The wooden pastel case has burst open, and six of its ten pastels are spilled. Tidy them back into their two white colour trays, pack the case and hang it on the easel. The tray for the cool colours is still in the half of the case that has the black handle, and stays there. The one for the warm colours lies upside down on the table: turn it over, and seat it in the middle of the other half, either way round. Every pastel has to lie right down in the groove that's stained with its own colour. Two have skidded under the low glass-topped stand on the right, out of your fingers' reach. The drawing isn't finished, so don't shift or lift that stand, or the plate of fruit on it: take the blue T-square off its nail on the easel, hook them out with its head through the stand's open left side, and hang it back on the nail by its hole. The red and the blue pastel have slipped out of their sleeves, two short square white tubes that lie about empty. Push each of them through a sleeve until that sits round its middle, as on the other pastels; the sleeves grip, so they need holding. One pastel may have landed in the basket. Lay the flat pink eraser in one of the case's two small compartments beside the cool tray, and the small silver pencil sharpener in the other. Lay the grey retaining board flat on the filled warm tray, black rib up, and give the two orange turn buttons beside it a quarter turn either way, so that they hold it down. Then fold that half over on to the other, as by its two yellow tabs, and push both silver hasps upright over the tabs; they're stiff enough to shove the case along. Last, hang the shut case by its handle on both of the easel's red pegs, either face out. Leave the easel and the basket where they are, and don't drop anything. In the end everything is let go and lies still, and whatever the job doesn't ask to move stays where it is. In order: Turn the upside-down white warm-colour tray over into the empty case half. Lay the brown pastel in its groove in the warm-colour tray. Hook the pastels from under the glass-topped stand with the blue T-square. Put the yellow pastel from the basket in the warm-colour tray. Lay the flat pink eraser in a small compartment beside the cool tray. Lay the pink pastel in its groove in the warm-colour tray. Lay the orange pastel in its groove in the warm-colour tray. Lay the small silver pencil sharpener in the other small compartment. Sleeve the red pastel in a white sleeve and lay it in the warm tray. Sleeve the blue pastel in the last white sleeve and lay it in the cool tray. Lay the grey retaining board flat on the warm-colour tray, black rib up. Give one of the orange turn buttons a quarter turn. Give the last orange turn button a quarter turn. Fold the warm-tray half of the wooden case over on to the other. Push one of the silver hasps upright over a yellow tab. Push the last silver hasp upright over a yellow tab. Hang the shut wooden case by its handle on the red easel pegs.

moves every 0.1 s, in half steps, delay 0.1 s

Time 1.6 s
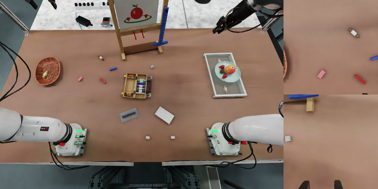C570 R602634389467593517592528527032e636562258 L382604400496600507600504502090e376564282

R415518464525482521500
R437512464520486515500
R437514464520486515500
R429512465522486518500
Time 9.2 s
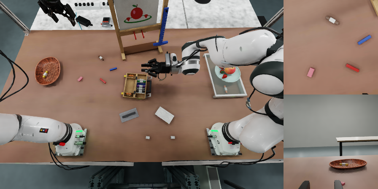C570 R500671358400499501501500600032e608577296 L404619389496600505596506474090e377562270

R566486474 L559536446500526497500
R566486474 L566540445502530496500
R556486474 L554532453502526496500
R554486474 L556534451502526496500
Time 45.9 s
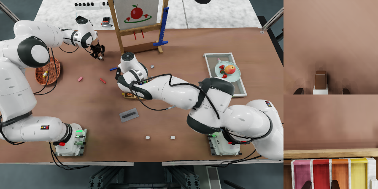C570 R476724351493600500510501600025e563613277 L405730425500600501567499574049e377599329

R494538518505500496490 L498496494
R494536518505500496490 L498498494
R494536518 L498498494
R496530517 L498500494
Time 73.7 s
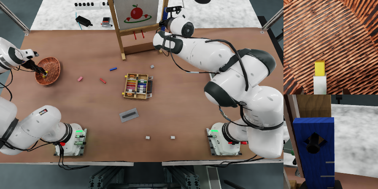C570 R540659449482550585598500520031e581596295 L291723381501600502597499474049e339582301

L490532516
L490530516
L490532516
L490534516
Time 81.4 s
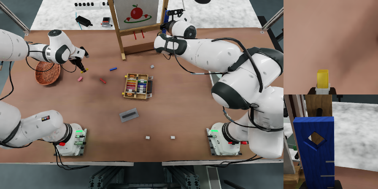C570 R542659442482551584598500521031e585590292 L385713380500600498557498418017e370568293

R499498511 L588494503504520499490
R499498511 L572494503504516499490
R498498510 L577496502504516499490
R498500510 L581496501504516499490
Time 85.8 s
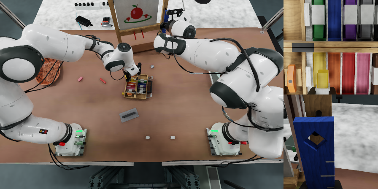C570 R542659443482550584598500521030e584591293 L474719362498600500490500401017e394582311

L528516515
L523516512
L516514507
L508508504
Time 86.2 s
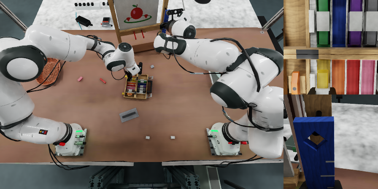C570 R542659443482551584598500521030e584591293 L477721364500600499490499400017e395584312

hold
L498496501
L497492500
L496492498
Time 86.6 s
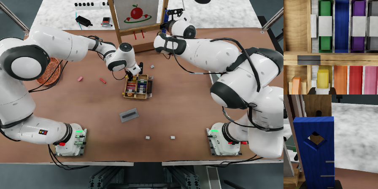C570 R542659443482550584598500521030e584591293 L478721364501600499491499400017e396585313

L496494498
L496494498
L496494498
L496494498
L496494498
L495494497
L495496497
L495498494
L495500494
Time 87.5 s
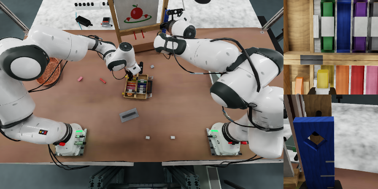C570 R542659443482550584598500521030e584591293 L478721365501600500490500400017e396585313

L495502494
L496500495
L497500497
hold
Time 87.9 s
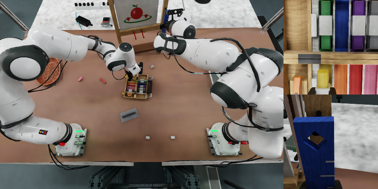C570 R542659443482550584598500521030e584591292 L477721364501600500490500400017e396585313

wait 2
R503500485 L499506498
R506500466 L497514500
R513502443 L497520500
R517502424 L498524501
R521504418494492492490 L501528504
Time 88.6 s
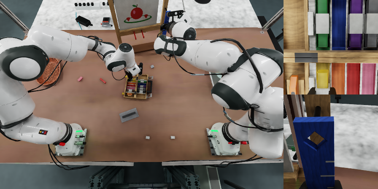C570 R543660438484550585598499519030e585589290 L477722363500600499490499401017e396585313

R520506421486484486490 L502532506
R523506427479476478490 L508532506
R525508433474472472490 L511534507
R526512437472468469490 L514530507
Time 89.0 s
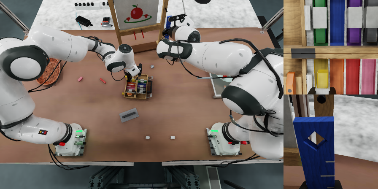C570 R547662429482558580596492528030e588583284 L475723363499600499489499401017e396585313

R524514441472468466490 L515528506
R524520444472466466490 L516524507
R524520447474466465490 L515524509
R523520450474466465490 L514524507
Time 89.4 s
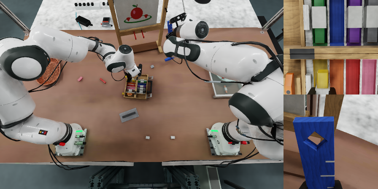C570 R552666419483574565587480546030e590579275 L475724363499600500489499401017e396585313

R520516452474464465490 L514522507
R517514455472464466490 L511520507
R516514456473464468490 L509516505
R514512460476464468490 L509506508
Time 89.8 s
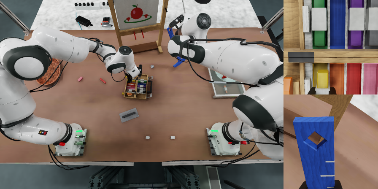C570 R556671413488585552576474560030e591577273 L476727363500600499490499401017e397586314

R512510464476464468490 L509498508
R512514464476464468490 L508498506
R513516463476464468490 L505498503
R518526462476464468490e507498512 L503498503
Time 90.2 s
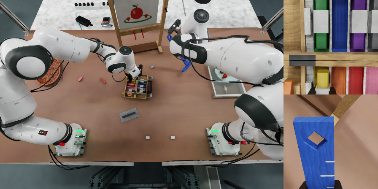C570 R560677404496593537560473575030e592577273 L477727364501600499490499400017e397587315

R522536461476466468490e501502514
R522546464476466468490
R520556465475466466490
R514536486485474476490
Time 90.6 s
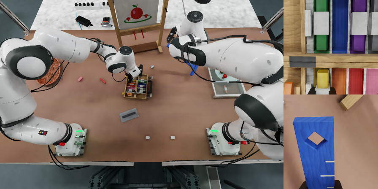C570 R564686395506597523543477587030e592577273 L477727364501600499490500400017e397587315

R515542493486474473490
R521550493485472469490
R517542502488478473490
R520550502486476470490
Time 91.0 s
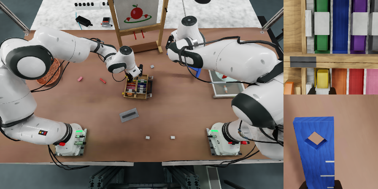C570 R567693388514598514530482594030e590579275 L477727364501600500490500400017e397587315

R520558499485474466490
R515546506489478470490
R518554503487476469490e456546528
R523562499483474467490e453552531
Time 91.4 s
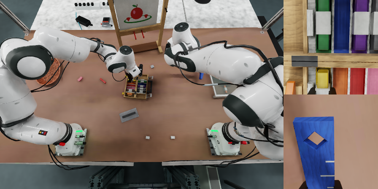C570 R569701384524597509518487598030e585583277 L477727365501600500490500400017e397587315

R518548506486478473490 L499502496
R521552506484478472490 L499500496
R524558507485474469490 L500500497
R524564507486476470490 L500500497
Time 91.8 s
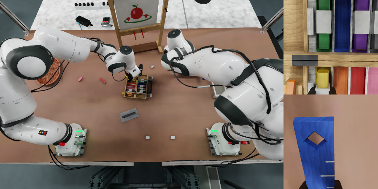C570 R573709380535594503506495600030e581587279 L477727364500600500490500400017e397587315

R522570511488480473490
R521568516492486481490
R521562519497490487490e474546534
R516546523498494491490
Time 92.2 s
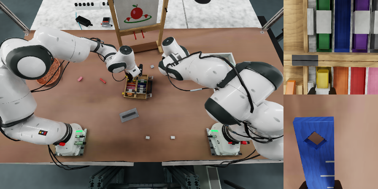C570 R576719377543590500499500600030e577593280 L477727364500600500490500400017e397587315

R512540527501496494490
R510534528
R507532528
R504528527503496497490
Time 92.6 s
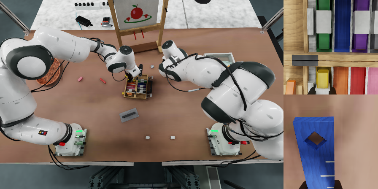C570 R578723377544590500499501600030e575595282 L477727364500600500490500400017e397587315

R503528526
R505530525
R506530523
R506532523
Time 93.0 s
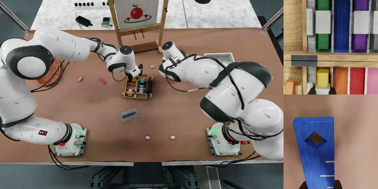C570 R578725377544590500498501600030e575596283 L477727364500600500490500400017e397587315

R508532522
R505528522
R504524520
R501520520
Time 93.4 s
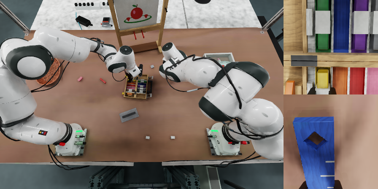C570 R579727378545589500498500600030e574597283 L477727364500600500490500400017e397587315

R500518518
R500518518
R500518518
R501516517
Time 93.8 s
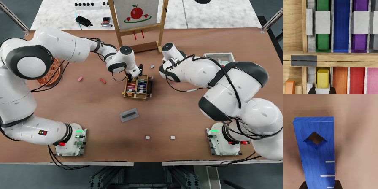C570 R579728379545589501498500600030e574598284 L477727364500600500490500400017e397587315

R499510514
R496504511
R495502507
R496500501
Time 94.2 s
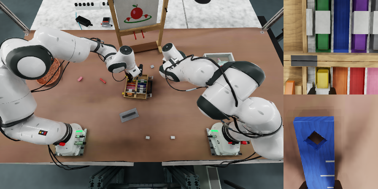C570 R579729380545589502497500600030e573599285 L477727364500600500490500400017e397587315

hold
R499498496
R499498496
R499498496
R499498496
R499498496
R499498496
R499498496
R499498496
R499498496 L499500498500500500514
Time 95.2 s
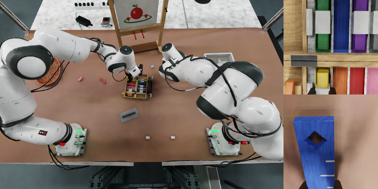C570 R579729381545589502497500600030e573600285 L477727364500600500490500400017e397587315

R499498496
R499498496
R500498497 L500500500500500500496
R500498497 L501498502500500500490
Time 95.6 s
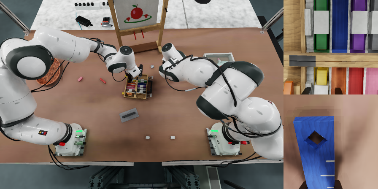C570 R579729381545589502497500600030e573600285 L477727364500600499490499400026e397587315

R500498497 L500498500500500500491
R500498497 L500500500
R500498497
R500498497
R500498497
R500498497
R500498497
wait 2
R506498498498498501490 L500492500
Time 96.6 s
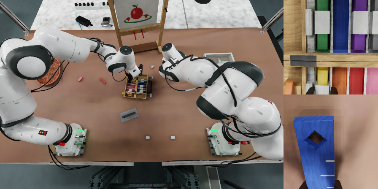C570 R579729380545589501497500600030e573599285 L477727364500600500490500400021e397587315

R510498500498498504490 L500484500
R516498500499498506490 L500462500
R521498501501500507490 L498440501
R527500501501500507490 L474422506501502502540
R531502503 L449412511501506502540
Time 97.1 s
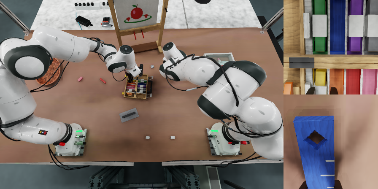C570 R581729380543590500498501600030e574598285 L477722364501600498489499401029e395585313

R529504504 L431412510503506503540
R531504506 L409436505503508503535
R532504507 L396458503504510502521
R533502509 L389476501503510500508
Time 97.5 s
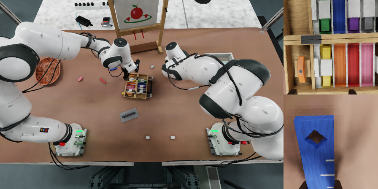C570 R584729379542591500498501600030e575597286 L466714366500600498484498401071e389579308

R528502508 L416484499503508500500
R533502509 L419486499503508497500
R542500510 L420486501503508497500
R550500510 L412484503503510497500
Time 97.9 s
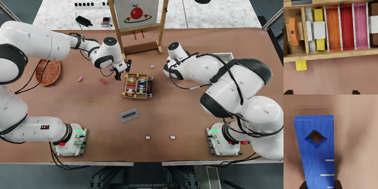C570 R588729379542591500498501600030e576596286 L455714366500600497479497402071e385575304

R543500508 L427482506504508499500
R543500508 L421480508507508499500
R546498509 L420480507507508499500
R552498509 L410480507506510498500
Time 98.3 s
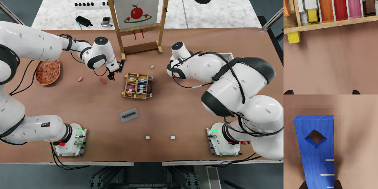C570 R595729379542591499498501600030e578595287 L442714367500600497473497404071e381572300

R542498510 L426480504506506501500
R543498508 L421480508506508501500
R545498510 L420482507507508499500
R550498510 L411482509507510499500
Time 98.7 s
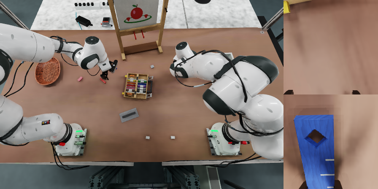C570 R600730379542591499499502600030e579594288 L430714368500600497468497405071e378570297

R542496510 L425482507507508499500
R545496510e526480515 L421482508506508501500
R545496510 L420480509506508501500
R552496509 L411480511507510499500
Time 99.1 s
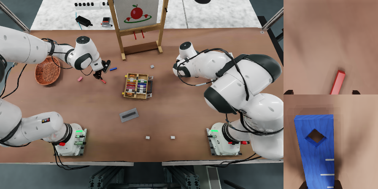C570 R605730380542591499499501600030e580593289 L420714369500600496464497407071e376569294

R545494510502494499490 L426482511508506501500
R547494510503494497490 L421482511508508501500
R549494512503494497490 L417482509507508502500
R554492512504494499490 L406482512507510502500
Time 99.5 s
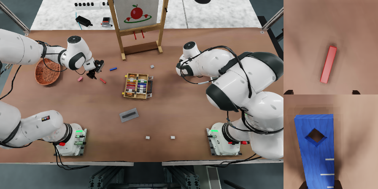C570 R611730379541591499500502600030e582592290 L408714370501600496459497409071e374568291

R546492511504494499490 L421482514507506502500
R547492513504494499490 L418482513507506502500
R549492512502494499490 L415482513508508501500
R554492512502494499490e532480520 L406482512508510501500
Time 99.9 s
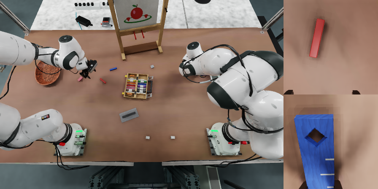C570 R618730379542591499500502600030e583591292 L395714371501600497454497411071e372567289

R544492513502494499490e530482517 L421482511507508502500
R546492514503494500490 L418482511507508502500
R541492515504494502490 L416482512507508502500
R544494516503494500490 L412482513507508502500
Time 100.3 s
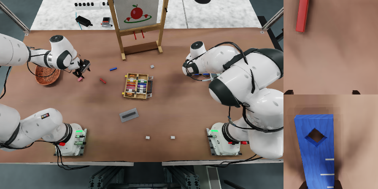C570 R624730380542591499500502600030e585591294 L383714372501600497449498414071e370567288

R538494515503494500490 L424482511507506502500
R529494520503494500490 L431484510507506502500
R519494526504492499490 L444486510507506502500
R513494528504492499490 L449486511507506502500
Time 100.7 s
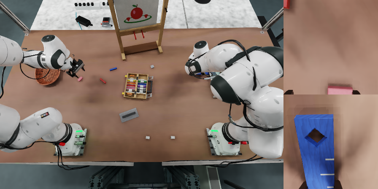C570 R628730381542591499500502600030e586590295 L374714373501600497446498416071e368567288

R510494528503492500490 L455486511506504501500
R509494529502494499490 L459488510506502501500
R509494529502494499490 L465488511506502501500
R507496531502494499490 L470488511
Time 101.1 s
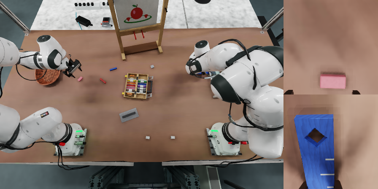C570 R629730382542591499499501600030e587590296 L369714373501600497444498417071e367567288

R506496529502494499490 L475488513
R506498529502494499490 L475488513506502501500
R506498529502494499490 L475488513
R506498526502494499490 L479488515
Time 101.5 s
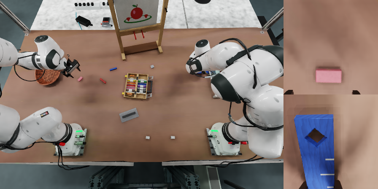C570 R629729383541591499499501600030e587590296 L366714373501600497442498418071e367567288

R506498523502494496490 L483488514
R505498522502494496490 L489488515
R505498522502494496490 L491488515
R505498522502494496490 L491488515
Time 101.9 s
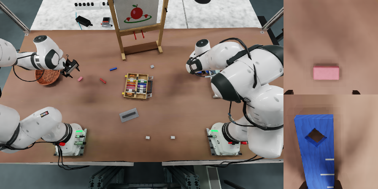C570 R629729384541591500498501600030e588590297 L365714373501600497442498419071e366567288

R505500519 L491488515
R504502515 L492490512
R505502509 L494490508
R503502503 L498492504
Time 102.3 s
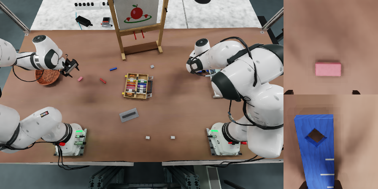C570 R629729386542591501496501600030e588591298 L364714374501600499442500418071e366567288

L501494502
L502496499
hold
L503500497
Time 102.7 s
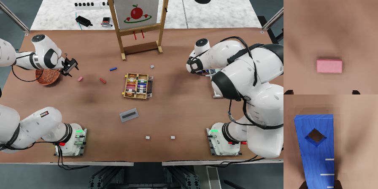C570 R629729386542591501497500600030e588591298 L363713375501600500443500418071e367566287

L503500497
L502502496
L499502496
L499502496
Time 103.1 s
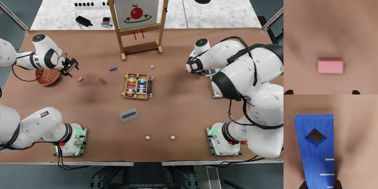C570 R629729386542591501497500600030e588591298 L364713375501600500442500418071e367566287

L499502496
L499502496
L502502496
R501500517 L493522498
R501500538 L486540499
R496500555 L487540500
R494502568 L491536505
R472504554 L498528510
